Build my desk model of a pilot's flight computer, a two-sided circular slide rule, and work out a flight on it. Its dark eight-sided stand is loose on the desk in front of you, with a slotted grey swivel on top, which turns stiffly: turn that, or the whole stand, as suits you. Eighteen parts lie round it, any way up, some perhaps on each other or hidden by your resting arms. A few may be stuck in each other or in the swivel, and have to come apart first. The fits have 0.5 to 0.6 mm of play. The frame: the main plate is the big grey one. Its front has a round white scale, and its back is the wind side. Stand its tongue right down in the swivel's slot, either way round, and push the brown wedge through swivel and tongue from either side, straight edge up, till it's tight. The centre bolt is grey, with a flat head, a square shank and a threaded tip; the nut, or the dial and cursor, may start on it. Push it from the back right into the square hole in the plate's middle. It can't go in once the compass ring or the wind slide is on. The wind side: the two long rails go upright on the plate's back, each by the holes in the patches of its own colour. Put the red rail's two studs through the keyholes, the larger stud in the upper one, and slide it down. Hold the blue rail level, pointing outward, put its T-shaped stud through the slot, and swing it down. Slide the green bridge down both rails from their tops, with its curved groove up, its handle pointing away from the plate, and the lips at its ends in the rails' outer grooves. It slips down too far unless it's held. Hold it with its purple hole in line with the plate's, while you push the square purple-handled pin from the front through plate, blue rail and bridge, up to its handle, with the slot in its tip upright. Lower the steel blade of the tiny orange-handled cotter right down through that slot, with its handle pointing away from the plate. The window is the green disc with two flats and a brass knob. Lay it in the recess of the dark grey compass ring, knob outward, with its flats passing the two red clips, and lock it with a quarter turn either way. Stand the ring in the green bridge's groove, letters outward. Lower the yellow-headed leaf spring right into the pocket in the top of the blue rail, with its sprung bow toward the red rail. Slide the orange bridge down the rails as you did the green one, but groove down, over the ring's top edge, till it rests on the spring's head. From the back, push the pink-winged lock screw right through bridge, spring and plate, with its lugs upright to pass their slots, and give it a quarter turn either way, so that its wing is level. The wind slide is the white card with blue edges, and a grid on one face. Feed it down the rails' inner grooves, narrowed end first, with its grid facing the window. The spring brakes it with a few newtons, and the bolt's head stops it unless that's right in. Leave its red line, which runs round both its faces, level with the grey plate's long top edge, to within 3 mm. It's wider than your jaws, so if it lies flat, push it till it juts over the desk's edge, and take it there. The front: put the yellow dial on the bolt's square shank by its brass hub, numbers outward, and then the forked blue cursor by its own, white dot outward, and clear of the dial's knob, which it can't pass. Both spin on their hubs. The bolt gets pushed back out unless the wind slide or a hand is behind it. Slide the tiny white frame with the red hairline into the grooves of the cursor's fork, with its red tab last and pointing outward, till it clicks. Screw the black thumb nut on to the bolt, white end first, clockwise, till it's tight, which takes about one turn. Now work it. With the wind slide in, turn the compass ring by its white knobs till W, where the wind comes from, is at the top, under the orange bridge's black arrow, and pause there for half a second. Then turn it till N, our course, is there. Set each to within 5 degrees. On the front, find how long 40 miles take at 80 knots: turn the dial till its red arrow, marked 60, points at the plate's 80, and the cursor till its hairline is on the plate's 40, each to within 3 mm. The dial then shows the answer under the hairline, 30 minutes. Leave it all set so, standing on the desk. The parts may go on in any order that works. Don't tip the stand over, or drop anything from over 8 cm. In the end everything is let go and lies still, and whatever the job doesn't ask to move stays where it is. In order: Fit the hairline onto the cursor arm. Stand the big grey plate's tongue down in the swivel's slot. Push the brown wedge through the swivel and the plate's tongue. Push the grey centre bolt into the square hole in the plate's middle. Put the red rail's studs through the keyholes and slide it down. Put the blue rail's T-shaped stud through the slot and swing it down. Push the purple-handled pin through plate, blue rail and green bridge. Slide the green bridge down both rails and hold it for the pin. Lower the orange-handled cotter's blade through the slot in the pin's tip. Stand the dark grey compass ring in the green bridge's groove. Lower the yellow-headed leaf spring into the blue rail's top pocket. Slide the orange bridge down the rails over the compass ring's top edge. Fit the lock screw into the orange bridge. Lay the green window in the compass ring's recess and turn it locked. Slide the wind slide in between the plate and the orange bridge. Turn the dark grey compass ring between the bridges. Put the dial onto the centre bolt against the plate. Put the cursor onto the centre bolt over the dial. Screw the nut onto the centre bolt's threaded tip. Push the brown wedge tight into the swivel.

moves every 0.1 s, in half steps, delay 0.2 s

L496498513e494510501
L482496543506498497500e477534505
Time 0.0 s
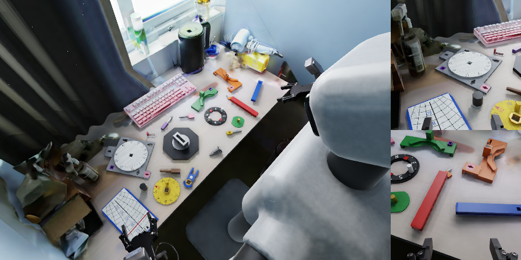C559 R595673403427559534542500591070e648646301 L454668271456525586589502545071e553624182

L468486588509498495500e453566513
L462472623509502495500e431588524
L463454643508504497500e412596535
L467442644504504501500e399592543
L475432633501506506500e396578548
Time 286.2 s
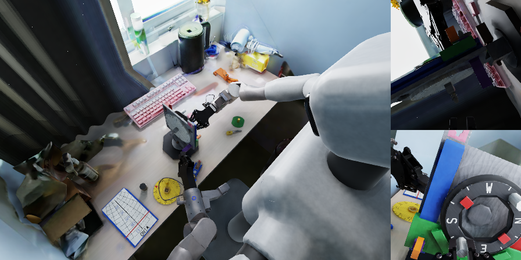C559 R493675357430499429433466566012e602635377 L487669328475509596459589481011e462625207

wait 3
R500504500
R500508500
R500506500
R502506500
R502506500
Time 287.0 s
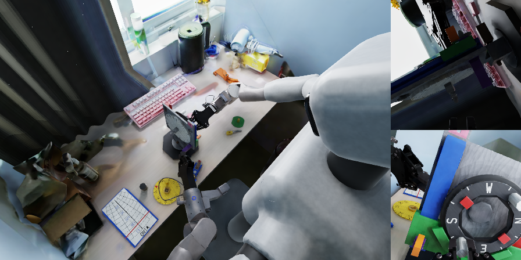C559 R493676357430499429433466566012e601636377 L487669328475509596459589481011e462625207

R500504500
R500502500
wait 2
R500502500500500500514
R500502500500500500508
R502500500500500500506
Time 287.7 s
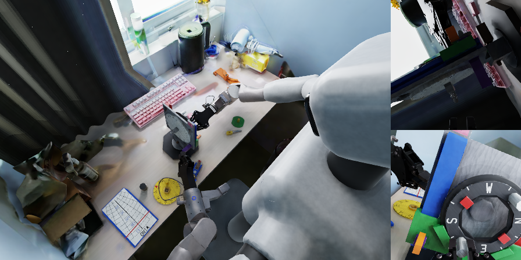C559 R493676357430499429433466566012e601636377 L487669328475509596459589481011e462625207

R502500498
hold
hold
R505500503
R507500507
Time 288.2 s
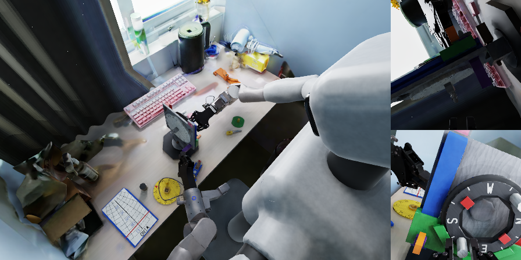C559 R493676357430499429433466566020e601636377 L487669328475509596459589481011e462625207

R505500507
R505502507
R505500509
R507500509
R507500509
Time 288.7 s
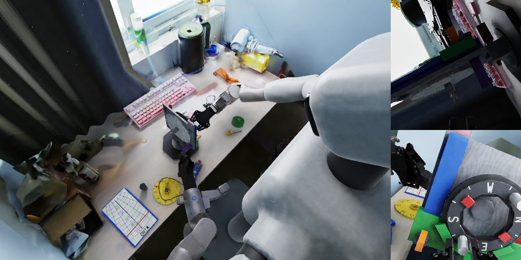C559 R494676358430499428433466566020e601636377 L487669328475509596459589481011e462625207

R507500509
R505500509
R505500509
R505500509
R505500509
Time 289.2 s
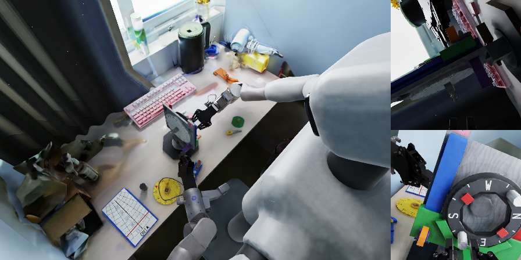C559 R496676360430499428433466566020e602636377 L487669328475509596459589481011e462625207

R505500509
R507500509
R505500507
R503502504
hold
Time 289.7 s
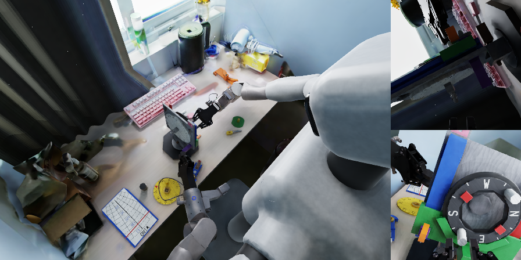C559 R497676361430499428433466566020e603636377 L487669328475509596459589481011e462625207

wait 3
R499494504498502498500e502496502
R497482508495504495500e512484510
R496466513492504487500e523468521
R496454515489508479500e535450529
R500454514488512471500e547438531
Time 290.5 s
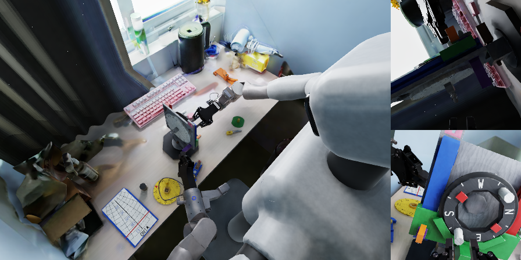C559 R497675362428499430433470568020e605633379 L487669328475509596459589481011e462625207

R511466508489514465500e557430528
R521478503488518461500e564426523
R534492497488520459500e567428514
R545504491490520459500e567434504
R551512486490520461500e564442497
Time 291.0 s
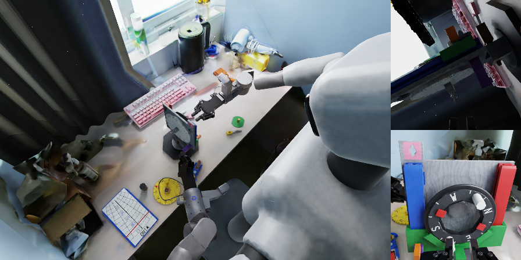C559 R499668366421515441440499580020e617618385 L487669328475509596459589481011e462625207

R550512483493518467500e555452492
R542510482496512474500e543464492
R526504486498508486500e525480494
R509500493497504494500e510492497
R501498496
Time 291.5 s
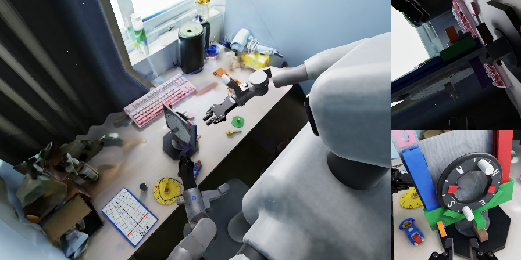C559 R510672363420536453457521588020e631606384 L487669328475509596459589481011e462625207

hold
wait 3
R498500498e498500500
R492506499501502494500e494498503
R486514498500506486500e487496506
R483516492499508480500e481492509
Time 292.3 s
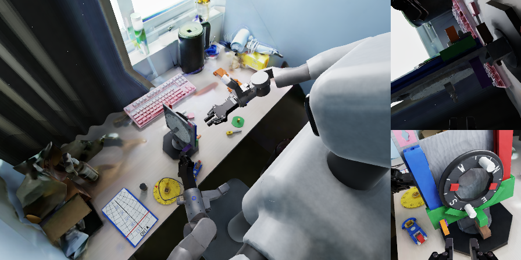C559 R510673363420537453459523588020e631605384 L487669328475509596459589481011e462625207

R484524488500508474500e475490512
R488530486503508467500e471488512
R500536484509506462500e468484515
R513538482512504460500e466478515
R528540486516502457500e464474513
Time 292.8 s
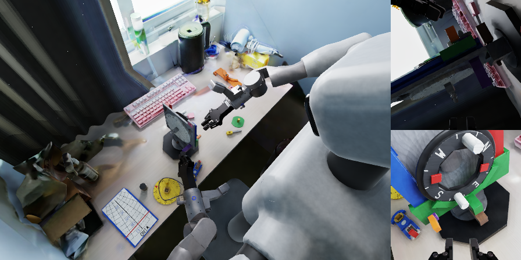C559 R508680361428558461474530592020e626603387 L487669328475509596459589481011e462625207

R545538491522498456500e464472513
R560532497526494456500e465468511
R570522506528492455500e467466509
R573512515530490459500e469466507
R570504522531488463500e475468506
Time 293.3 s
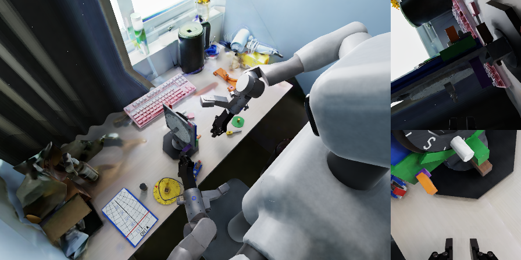C559 R520691360459588475486521597020e618596390 L487669328475509596459589481011e462625207

R566498525528488468500e476470504
R554492524523488474500e482474503
R542492522517490481500e488480502
R524494513511494490500e492488501
R509496505505498495500e496494501
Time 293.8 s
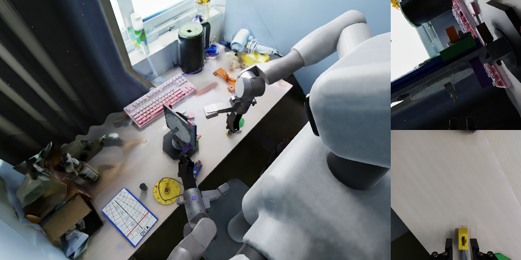C559 R538692366489599495480503598020e612589391 L487669328475509596459589481011e462625207

hold
hold
hold
hold
R500508500500500500505
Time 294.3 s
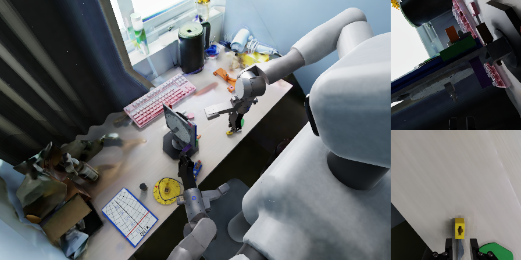C559 R540691367493600499479500598020e611588391 L487669328475509596459589481011e462625207

R500516498500500500505
R500512500
R500512500e486486500
R498512500e484484500
R498510502
R498510502
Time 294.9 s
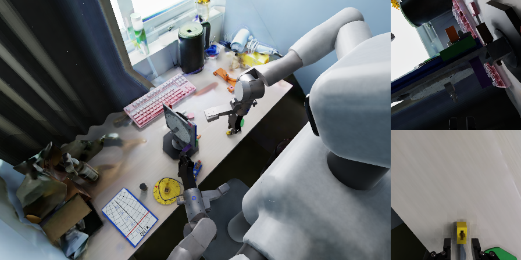C559 R540694366493600499479500598024e609588391 L487669328475509596459589481011e462625207

R498510500
R500510500
R500510500
R500508500
R498508500
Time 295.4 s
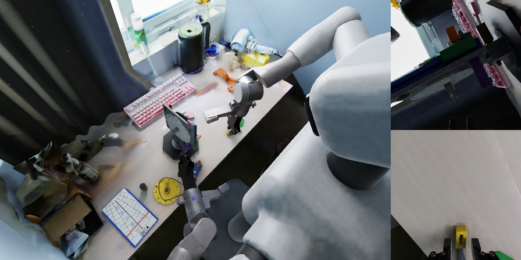C559 R539696366493600499479500598024e607588391 L487669328475509596459589481011e462625207

R498508500
R500510500
R500510500
R500510502
R498508502
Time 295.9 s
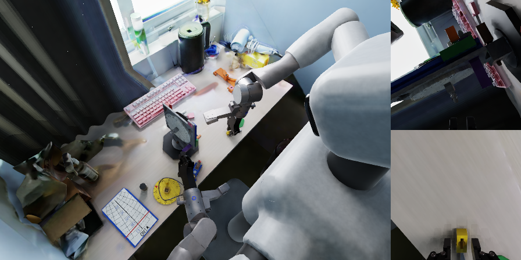C559 R539698366493600499479500598024e606588391 L487669328475509596459589481011e462625207

R500510500
R500510498
R500506500
R500502500500502500476
R500502500500502500476
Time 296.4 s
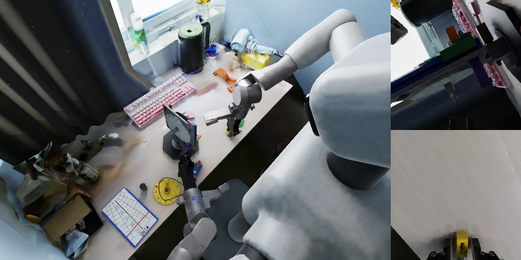C559 R539700366493600499479500598024e606589391 L487669328475509596459589481011e462625207

R498502500500500500487
R498502500500500500488
R500502500498500500488
R500502500498500500488
hold
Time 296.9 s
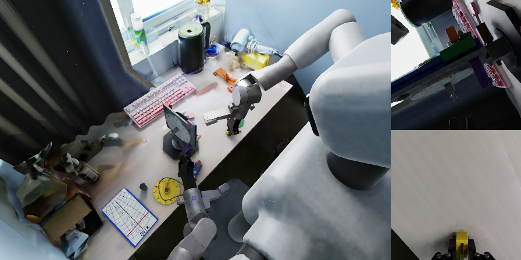C559 R539700366493600499479500598013e605589391 L487669328475509596459589481011e462625207

hold
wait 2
L494500501498498498500e500500500
L477504505495492495500e500500500
L455508509492484489500e498498500
L437514509487480484500e498496500
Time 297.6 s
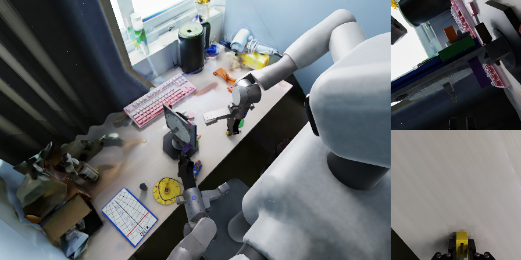C559 R539700366493600498479500598013e605589391 L486670328474510596461590479011e462625207

L425512511487476480500e496494501
L417512510484472476500e496494501
L422514505483472470500e496494501
L432510502483472464500e496492501
L443508498482474460500e494490501
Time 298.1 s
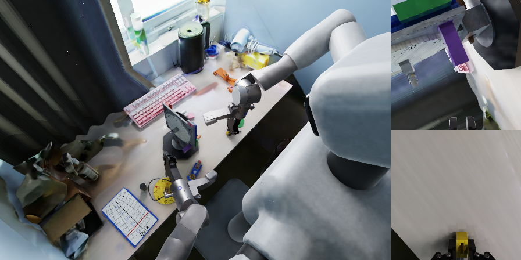C559 R539700366493600498479500598013e605589391 L468676330458531585486591460011e461624208

L464500499486478458500e494490501
L484494498485480454500e494490501
L504486499487486453500e494492501
L523474503489492453500e496490499
L538468500489496455500e496490499
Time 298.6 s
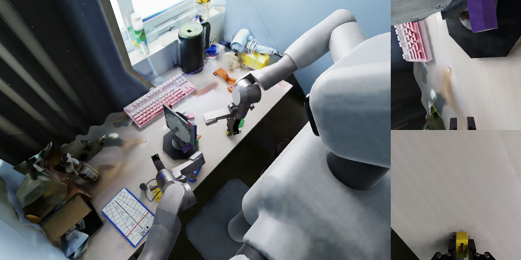C559 R539700366493600498479500598013e605589391 L460681328462563568532578446011e460622208

L551458501494500458500e496490499
L559454499494504460500e497490496
L556452498495508464500e498492498
L552450498498508470500e497492496
L544456496499508478500e497492496
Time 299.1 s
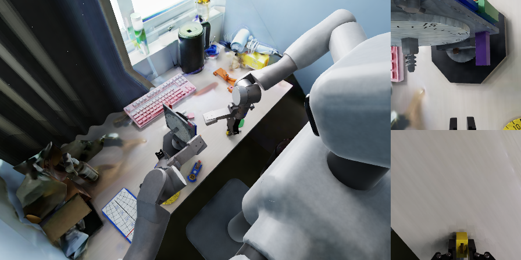C559 R539700366493600498479500598013e605589391 L474674326493580560560551439011e459620208

L534466495500506484500e500494498
L518478497501504492500e500496498
L504490499e500498500
hold
hold
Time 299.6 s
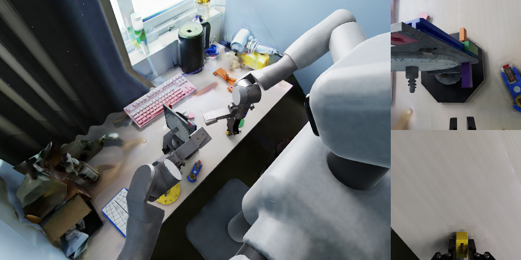C559 R539700366493600498479500598013e605589391 L483666326509580559564540435011e459619208

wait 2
L498498502497502496500e497500507
L496490515494506489500e489502524
L489468532493510481500e480502545
L486444541492516475500e475498560
L486426541495520477500e473492565
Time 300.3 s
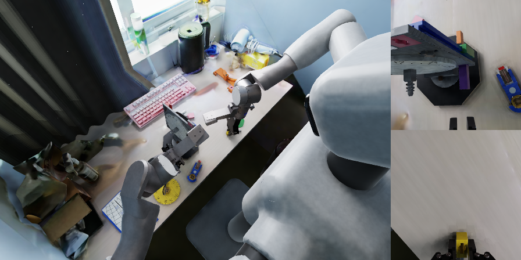C559 R539700366493600498479500598013e605589391 L484665327517582555564533431011e457619210

L487422532497518480500e478486558
L491442522498512488500e485488539
L492472513e493494519
L499492506
hold
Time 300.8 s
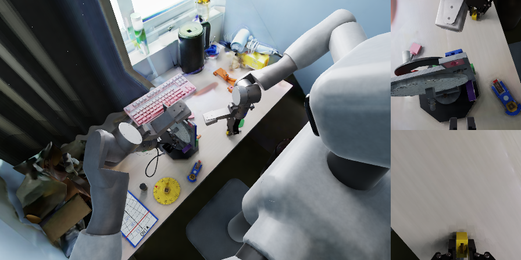C559 R539700366493600498479500598013e605589391 L482650333538580546558518420011e453617222

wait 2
R500494500
R500486500
R500480502
R500478500
R498486500
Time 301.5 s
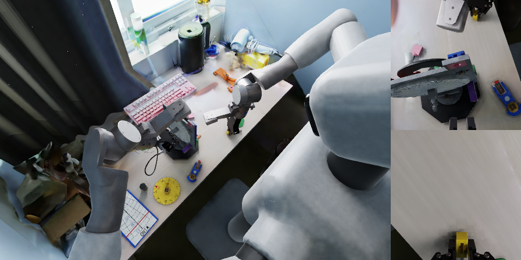C559 R539699366493600498479500598013e606589391 L482650333538580546557519420011e452617223

R498494500
hold
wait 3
R491492495499500504490e508502499
R467476479488504518490e526508498
R436450461474506532490e550516495
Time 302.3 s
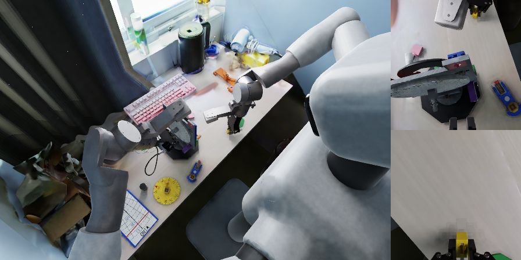C559 R539696366492600498479500598013e608588391 L482650333539580546557519420011e452617223

R417418456468506545490e571522489
R408384467468504557490e588524481
R420356479471500563490e599524473
R441340499481496561490e600520463
R469340511490492558490e595514458
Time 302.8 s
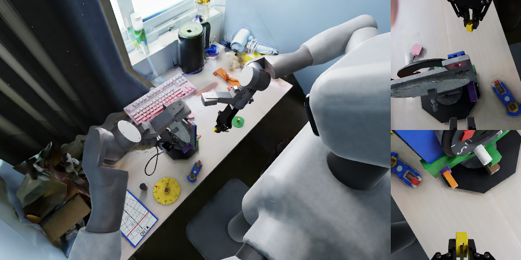C559 R520675357456586476478516596013e623592388 L482650333539580546557519420011e452617223

R494354515499488551490e586508453
R515380516506488540490e572504455
R520414511508490527490e555500462
R517452508506494515490e533500475
R508482503503498506490e515500490
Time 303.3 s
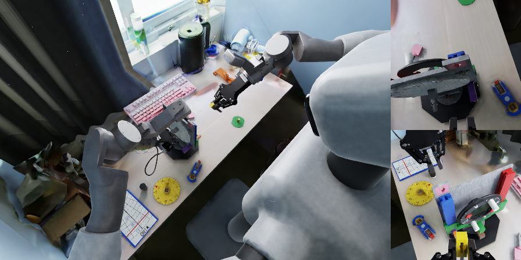C559 R515639359426558466462507592013e644595378 L482650333539580546557519420011e452617223

hold
hold
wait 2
R493500497498496502490e495502505
R474496486494488511490e478508517
R451492473487480520490e456518531
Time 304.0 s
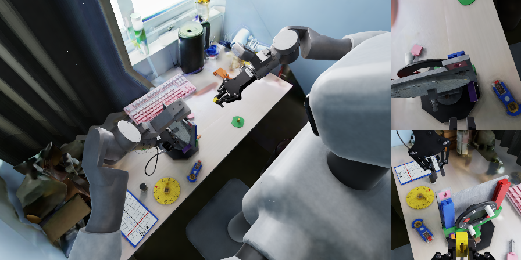C559 R517634359424555465460503592013e646595376 L482650333539580546557519420011e452617223

R440492460480472527490e439534537
R437492455475468534490e427554537
R441496454471470537490e425572527
R451502459469474537490e429584514
R465508467473480534490e441586501
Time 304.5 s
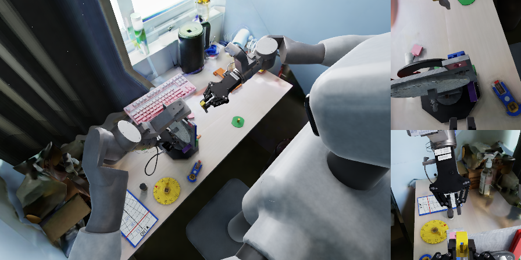C559 R504630350424529441440503580013e635603383 L482650333539580546557519420011e452617223

R476514477478488528490e458572492
R488512488484494516490e476548491
R495508495495498505490e491522495
hold
hold
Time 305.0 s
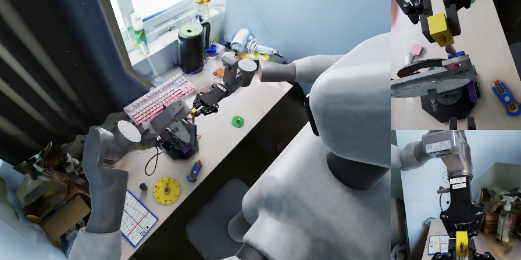C559 R497631344430499429429500570013e623619383 L482650333539580546557519420011e452617223

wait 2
R500502500
R498504500
R498504500
R500506500
R500508500
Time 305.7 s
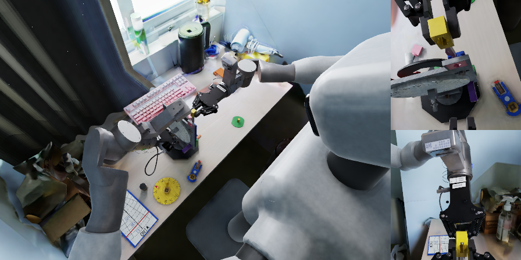C559 R497631344430499429429500570013e623620383 L482650333539580546557519420011e452617223

R500510502
R500510502
R500508502
R500508500
R500508500
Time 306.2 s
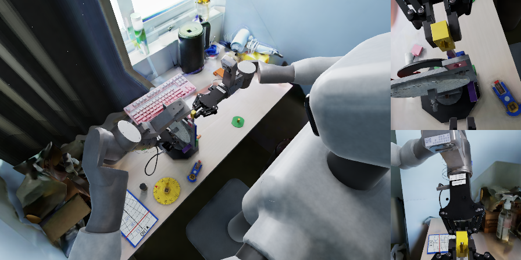C559 R497633344430499429429500570013e623620383 L482650333539580546557519420011e452617223

R500510500
R500508502
R500506502
R500506500
R500504500
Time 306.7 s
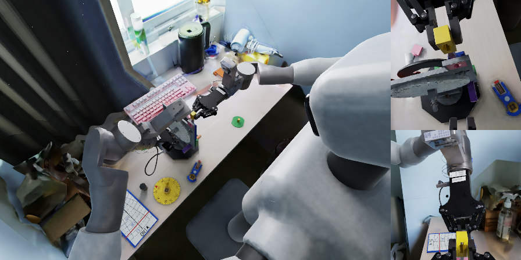C559 R497634344430499429429500570013e622621383 L482650333539580546557519420011e452617223

hold
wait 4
R500504500
R500506500
R500514500
R500516500
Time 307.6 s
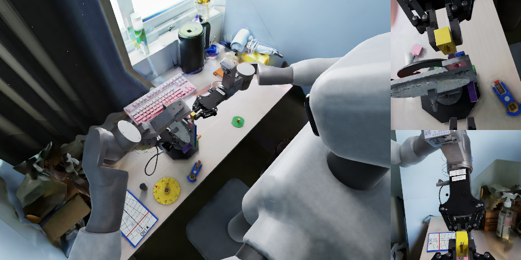C559 R497635344430499429429500570013e622621383 L482650333539580546557519420011e452617223

R500516500
R500514500
R500514500
R500514500
R500512500
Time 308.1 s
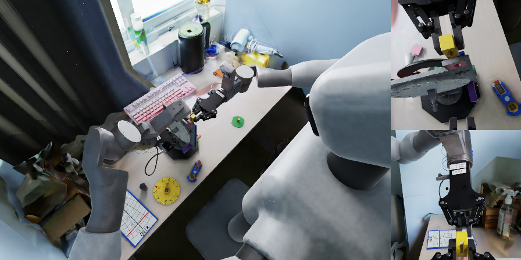C559 R497639344430499429429500570013e622622382 L482650333539580546557519420011e452617223

R500508500
R500508500
R500508500
R500510500
R500510500
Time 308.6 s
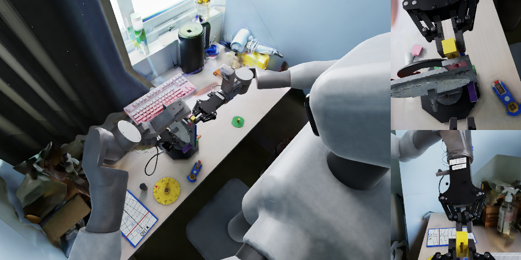C559 R497641344430499429429500570013e621623382 L482650333539580546557519420011e452617223

R500510500
R500508500
R500506500
R500508500
R500508500
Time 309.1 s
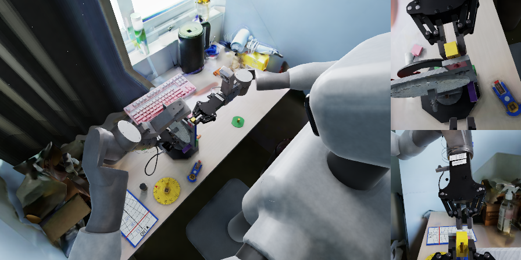C559 R497643344430499429429500570013e621624382 L482650333539580546557519420011e452617223

R500510500
R500508500
R500506500
hold
hold
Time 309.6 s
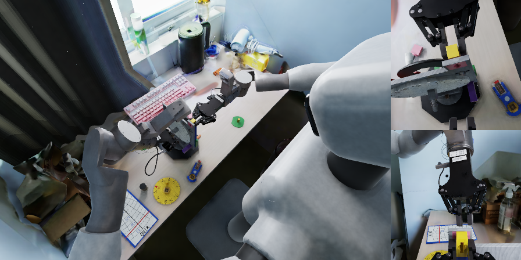C559 R497645344430499429429500570013e621624382 L482650333539580546557519420011e452617223

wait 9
R500500500
R500500500500500500514
R500500500500500500508
R500498500500500500505
hold
hold
hold
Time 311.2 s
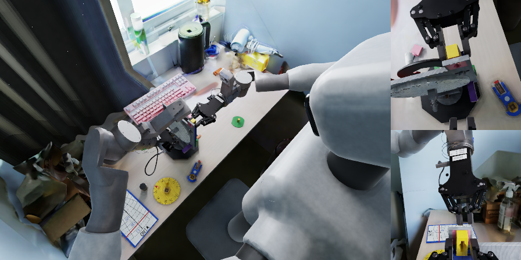C559 R497645344430499429429500570020e621624381 L482650333539580546557519420011e452617223

R502496502
R503496504
R503496504
R505496505
R507496507
R505496507
R505496507
R505496509
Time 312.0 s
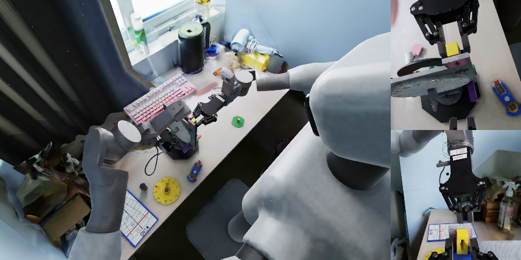C559 R498645345430500429429500570020e621624381 L482650333539580546557519420011e452617223

R505496509
R503496506
R505494505
R505494505
R505494505
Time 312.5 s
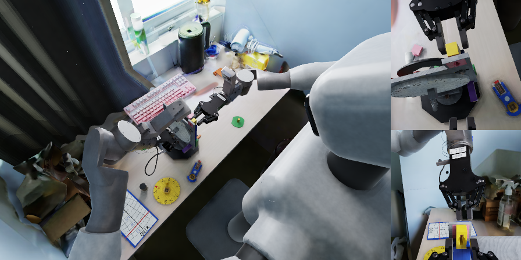C559 R499645346430500429429500570020e622623381 L482650333539580546557519420011e452617223

R503494504
R500494502
R500494502
R500494502
R500494500
R500494500
R500494500
R500494502
R498494502
R500494500
R500494500
R500494500
R500496500
R501502506504498499500e496496503
R507518521511494492500e490484512
R514536551520490483500e485466520
